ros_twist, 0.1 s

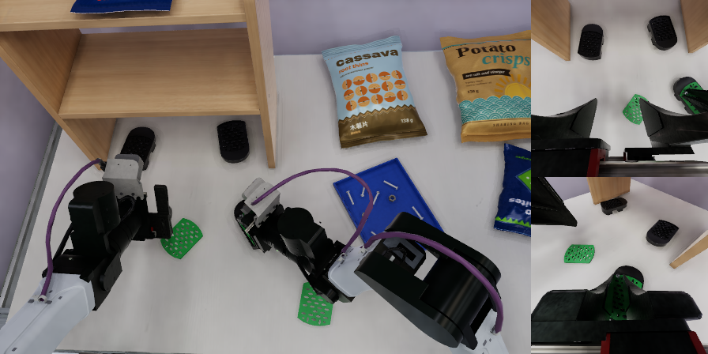R 321 106 37, 60 76 -25, 79 -62 -1, 16. L 316 290 84, 81 -3 -59, -5 -100 -1, 83. Camera -14 -12 852, 46 9 -88, 4 -100 -8

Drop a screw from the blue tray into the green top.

right_twist: {linear: {x: 0.003, y: -0.003, z: -0.006}, angular: {x: 0.00, y: 0.00, z: 0.00}}
right_gripper: {position: 0.022}
left_twist: {linear: {x: 0.000, y: 0.000, z: 0.000}, angular: {x: 0.00, y: 0.00, z: 0.00}}
left_gripper: {position: 0.083}
